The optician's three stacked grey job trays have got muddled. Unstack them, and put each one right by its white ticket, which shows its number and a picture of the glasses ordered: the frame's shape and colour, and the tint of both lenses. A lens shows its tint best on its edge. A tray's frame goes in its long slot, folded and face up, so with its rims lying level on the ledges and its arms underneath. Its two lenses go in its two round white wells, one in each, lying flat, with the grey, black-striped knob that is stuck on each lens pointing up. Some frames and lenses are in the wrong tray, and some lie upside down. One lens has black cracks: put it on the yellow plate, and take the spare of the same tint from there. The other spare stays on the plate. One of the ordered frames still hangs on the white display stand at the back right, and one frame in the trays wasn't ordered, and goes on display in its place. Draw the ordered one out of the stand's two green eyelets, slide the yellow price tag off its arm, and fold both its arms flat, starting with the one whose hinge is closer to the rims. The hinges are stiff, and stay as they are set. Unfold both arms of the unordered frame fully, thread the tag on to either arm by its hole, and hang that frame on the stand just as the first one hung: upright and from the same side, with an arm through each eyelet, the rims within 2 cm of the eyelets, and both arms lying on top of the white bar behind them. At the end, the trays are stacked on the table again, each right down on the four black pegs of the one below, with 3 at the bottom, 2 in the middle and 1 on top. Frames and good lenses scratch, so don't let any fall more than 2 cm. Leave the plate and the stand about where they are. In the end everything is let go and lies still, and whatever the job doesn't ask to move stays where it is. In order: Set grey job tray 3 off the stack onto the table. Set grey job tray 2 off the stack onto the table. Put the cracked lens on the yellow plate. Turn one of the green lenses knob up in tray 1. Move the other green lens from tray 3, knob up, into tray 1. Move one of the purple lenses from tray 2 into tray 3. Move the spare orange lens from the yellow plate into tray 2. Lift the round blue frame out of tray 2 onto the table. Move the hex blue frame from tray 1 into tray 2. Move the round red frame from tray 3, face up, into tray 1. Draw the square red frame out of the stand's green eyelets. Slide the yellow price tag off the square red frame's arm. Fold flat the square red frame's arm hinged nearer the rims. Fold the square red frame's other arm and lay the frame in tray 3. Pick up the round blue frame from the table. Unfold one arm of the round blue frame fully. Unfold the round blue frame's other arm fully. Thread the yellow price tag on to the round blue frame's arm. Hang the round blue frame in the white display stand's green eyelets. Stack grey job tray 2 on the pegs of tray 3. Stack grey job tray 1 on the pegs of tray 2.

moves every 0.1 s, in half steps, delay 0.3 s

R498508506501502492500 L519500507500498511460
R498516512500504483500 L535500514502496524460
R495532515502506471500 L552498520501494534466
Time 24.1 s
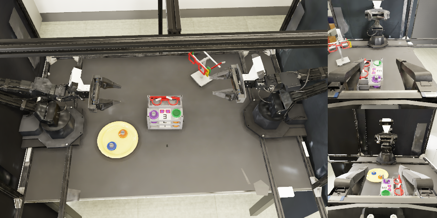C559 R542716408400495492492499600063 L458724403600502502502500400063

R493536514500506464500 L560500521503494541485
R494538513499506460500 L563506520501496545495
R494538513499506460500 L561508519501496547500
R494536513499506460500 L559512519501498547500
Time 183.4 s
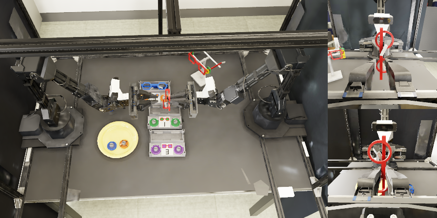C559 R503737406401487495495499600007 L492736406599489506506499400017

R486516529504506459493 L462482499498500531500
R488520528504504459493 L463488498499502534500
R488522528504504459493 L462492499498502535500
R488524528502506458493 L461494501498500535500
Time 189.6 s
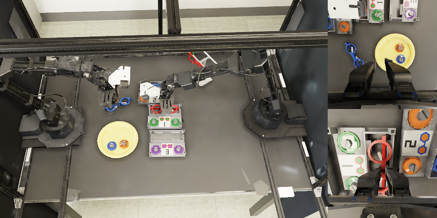C559 R499787426486599505498495600007 L455740404534594501504500400017

R503504499
R502506501
R503504499
R503504499
R503504499
hold
R503504499
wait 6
R501500498498500499514 L502500501500500500540
R503502499498500499509 L500502500500500500540
R500498500499498502506 L499502502499500502533
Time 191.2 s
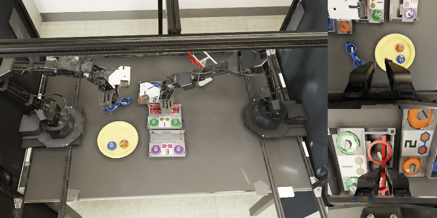C559 R499787426486599505499495600007 L455740404534594501504500400017

R497494501 L500500500500500500513
R500496500
R499496502
R499496502
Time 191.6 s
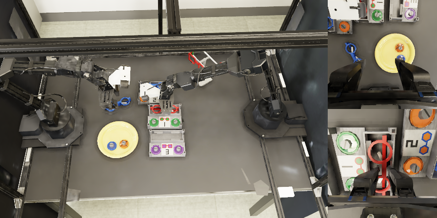C559 R499788426487599505499495600016 L455740404534594501504500400060

R497494501
R491470495501500504500
R485444488500498506500
R486420491500498506500 L509502510501502492500
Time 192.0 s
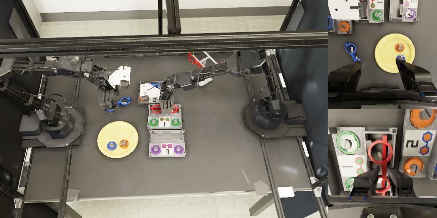C559 R499788426487599504498495600016 L455740404534594501504500400062

R487406489500498506500 L518504521503504486500
R490418492 L515508524505504487500
R505424498503504503500 L524506529508508482500
R520422503505510504500 L535504533510512478500
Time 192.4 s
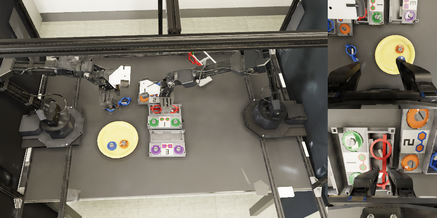C559 R499781425486599504498495600016 L456740404537593501503500400062

R522428503505512504500 L533504533509508480500
R535438510508518507500 L534504535514508479500
R549448517512526508500 L540508537516512478500
R545454516512524508500 L535508533515510480500
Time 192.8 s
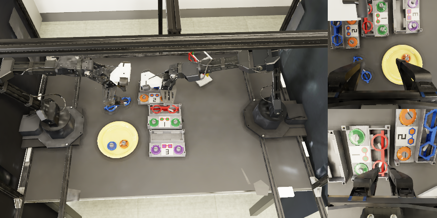C559 R501768426485599506501494600016 L462740410549587503497505400062

R547456516511526510500 L538508537517510481500
R552454520513528511500 L542510538520512479500
R543462517509524510500 L535508533516508484500
R545464518511524512500 L537510538519508483500
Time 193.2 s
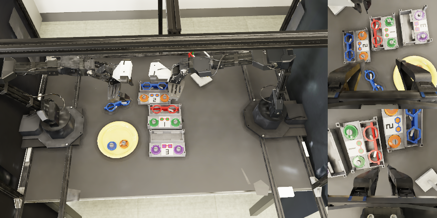C559 R509759429482597514517489598016 L469739416561579508492516402062

R554462521512530515500 L543512540525510483500
R543470517511522512500 L534510535520508486500
R543470517511522512500 L536512536522508486500
R552470522512528515500 L544514543527508484500
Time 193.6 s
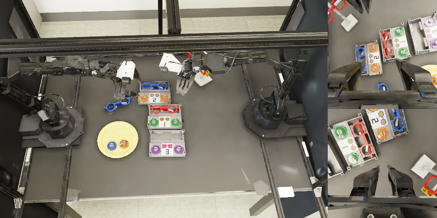C559 R518751432478595524534485593016 L477740422570570513487530406062

R541478516509522512500 L533512533521506488500
R542480519508522513500 L536506536524504487500
R551478524509528518500 L548502544529506485500
R539484516508520513500 L537500534524504487500
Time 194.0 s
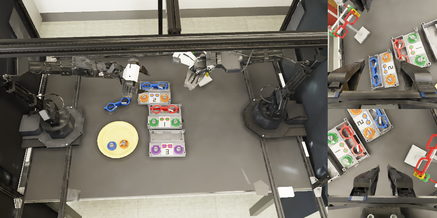C559 R526745436473591533550484585016 L485741428578560518485546413062

R541484516509520516500 L540500537525504488500
R548482519510526520500 L550504545532504486500
R559478525510530525500 L558510552541504485500
R560480527510530527500 L557512554543502485500
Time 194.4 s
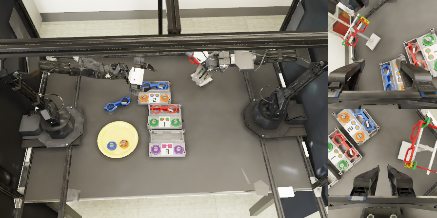C559 R535740439470586540564487576016 L492742434582552524485560421062

R553486523509526524500 L556512551541500485500
R546490520508522520500 L556512553541500485500
R523498512507512511500 L554510551543498487500
R506506506 L551514549542498489500
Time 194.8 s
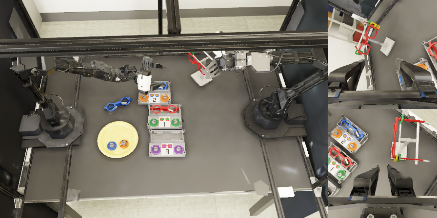C559 R546735444464579550579497562016 L502746442587539532486579440062

R497510503 L549514549542496489500
R494510500 L549516549543494487500
R493510502 L549516549543492487500
R494510500 L546512544541492487500
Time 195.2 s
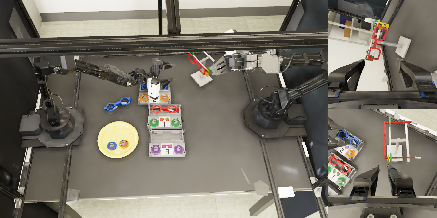C559 R551733445461574555583503556016 L512750450589524539491593464062

R497508501 L527502533525492490500
R498504499 L526494528518494491500
L528494529513494494500
L528494529513494494500
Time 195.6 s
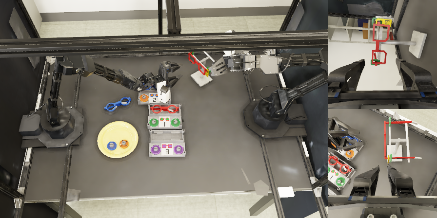C559 R550734446462574555583501556016 L520756457588509546496599489062

L519490524508496494500
L514484520504498495500
L513482517
L513482517
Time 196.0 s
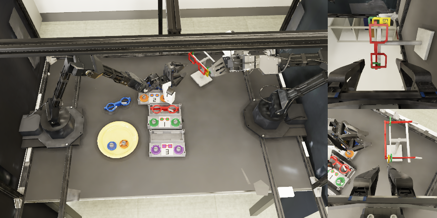C559 R550734445462574556583501556016 L526758461587503549498600498062

L514484513
L512482513
L507482511
L507480511
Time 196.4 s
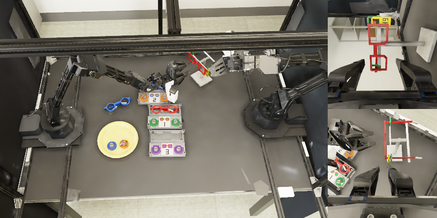C559 R550734445462574556583501556016 L528758463587502549498600499062

L507482511
L505482510
L500480506
L497482508
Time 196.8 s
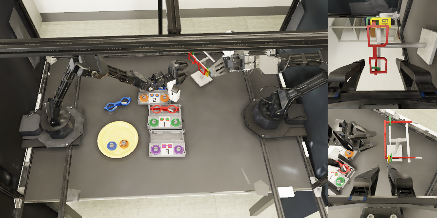C559 R550734445462574556583501556016 L530758464587502549498600499062

L498482506
L498482506
L495482507
L499482504
L499484502
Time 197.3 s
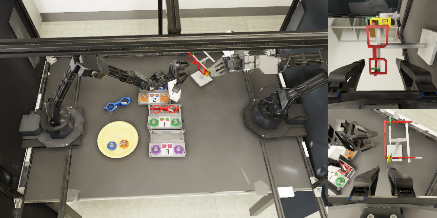C559 R550734445462574556583501556016 L531758465587502549498600499062

L500484500
L498486499
L500488500
L500494500
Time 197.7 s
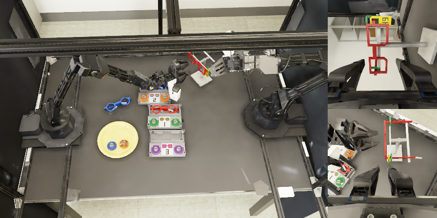C559 R550734445462574556583501556016 L531758465587502550498600499062

hold
hold
hold
hold
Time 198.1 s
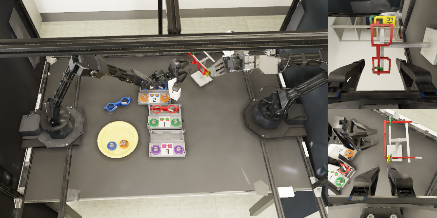C559 R550734445462574556583501556016 L531756465587501550499600499062

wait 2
L506496494500502500500
L515492488500506500500
L523492495
L523496506501500498500
L522502510
L519516507
L518520508
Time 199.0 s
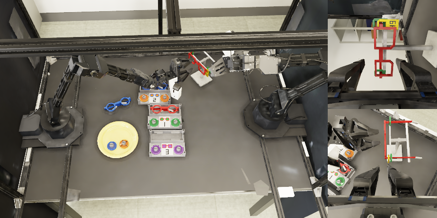C559 R550734445462574556583501556016 L533754465588500548500600499062

L519520507
L518520508
L514520507
L509522505
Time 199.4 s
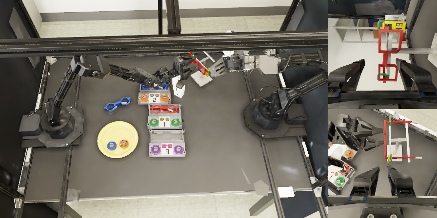C559 R550734445462574556583501556016 L536752467588499548502600499062

L505522504
L503522503
L501520503
L501520503
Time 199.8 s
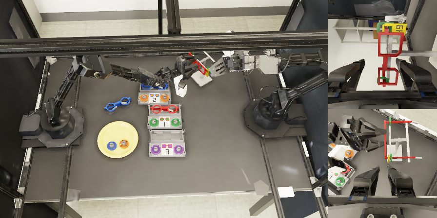C559 R550734445462574556583501556016 L538753467588499548502600499062

L501520503
L501512503
L501508503
L499506502
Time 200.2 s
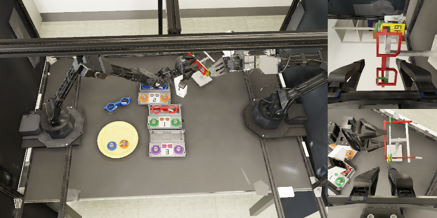C559 R550734445462574556583501556016 L538754467588499548501600499062

L499504502
hold
hold
hold
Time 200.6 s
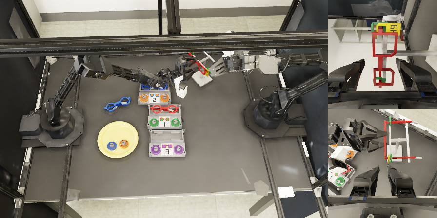C559 R550734445462574556583501556016 L538755467588500548500600499062

L499500502500498500460
L500500500500498500460
L500498500500500500460
L501496496500500500471
L501500496500500500484
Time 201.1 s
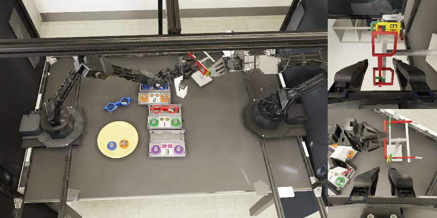C559 R550734445462574556583501556016 L538755468587500549500600499039

L501500496500500500494
L500498500500500500494
L501498498502500501494
L499498497
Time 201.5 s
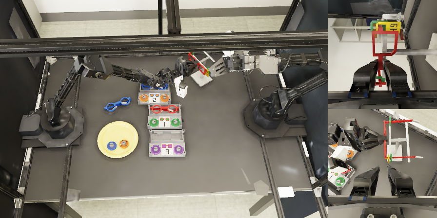C559 R550734445462574556583501556016 L538755468587501549500600499007

L498500495
L495498496503500497494
L495498496504502495494
L496500494505502493494
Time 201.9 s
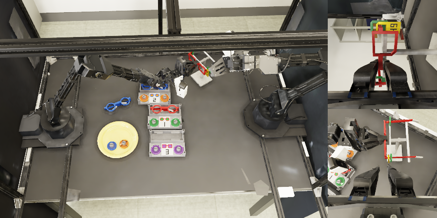C559 R550734445462574556583501556016 L538755468587500549500600499007

L495504496505500491494
L498510495505500491494
L497506497506500489494
L499506496506502489494
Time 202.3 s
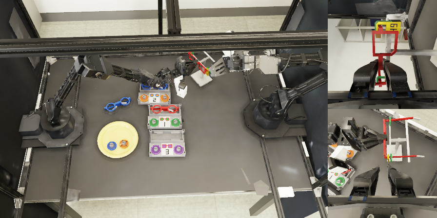C559 R550734445462574556583501556016 L538753468587495549504600502007

L499504496506502489494
L496512488505502493494
L495514483503504492494
L488508479502504494494
